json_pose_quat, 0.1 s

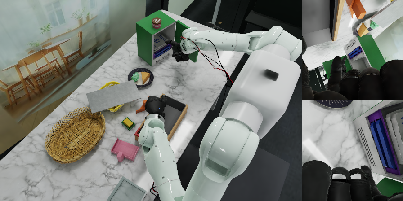R 488 -327 131, 94 7 -32, 28 35 90, 89, tips -38 -86 202, -26 -202 194, -9 -130 105, 7 -131 92, 23 -123 99. L 340 5 123, 14 -41 -90, 60 -69 41, 58, tips -43 109 208, -43 184 193, -21 130 100, -12 126 86, 11 123 92. Camera 24 545 1079, 32 -48 -82, -83 -55 0
{"right": {"position": [0.488, -0.327, 0.131], "rotation": [0.462, 0.448, 0.678, 0.355], "gripper": 0.089, "thumb": [-0.038, -0.086, 0.202], "index": [-0.026, -0.202, 0.194], "middle": [-0.009, -0.130, 0.105], "ring": [0.007, -0.131, 0.092], "little": [0.023, -0.123, 0.099]}, "left": {"position": [0.340, 0.005, 0.123], "rotation": [0.222, 0.920, 0.324, -0.004], "gripper": 0.058, "thumb": [-0.043, 0.109, 0.208], "index": [-0.043, 0.184, 0.193], "middle": [-0.021, 0.130, 0.100], "ring": [-0.012, 0.126, 0.086], "little": [0.011, 0.123, 0.092]}}

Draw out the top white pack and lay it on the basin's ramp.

{"right": {"position": [0.494, -0.327, 0.122], "rotation": [0.442, 0.521, 0.636, 0.358], "gripper": 0.091, "thumb": [-0.037, -0.086, 0.202], "index": [-0.026, -0.201, 0.194]}, "left": {"position": [0.340, 0.005, 0.122], "gripper": 0.059, "index": [-0.043, 0.183, 0.193]}}
